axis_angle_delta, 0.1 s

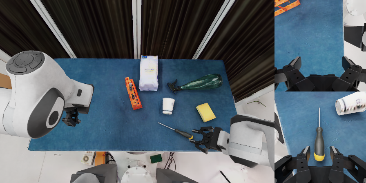R 293 -284 57, 24 62 -74, 94 -35 2, 43. L 325 249 304, -2 1 -100, -100 2 2, 85. Camera 183 15 879, 38 3 -92, 8 -100 0

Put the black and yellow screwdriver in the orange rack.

right position: 0.2 1.0 -1.8; rotation: 0.54 0.82 0.17 0.9; gripper: 4.3
left gripper: 8.5
